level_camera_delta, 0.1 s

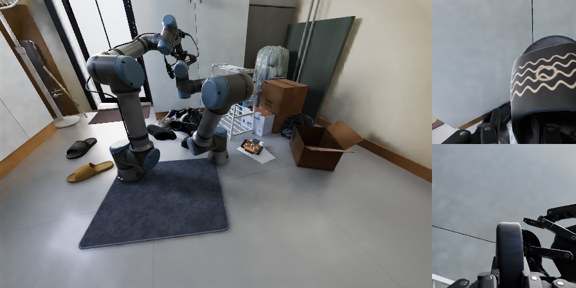R -230 141 1221, -16 3 99, -26 -97 -1, 23. L -267 113 1331, -1 65 76, 98 17 -13, 39. Camera 700, 0 54 84, 100 0 0

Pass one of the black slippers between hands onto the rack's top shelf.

R500500500500500500477 L500498498500500500499
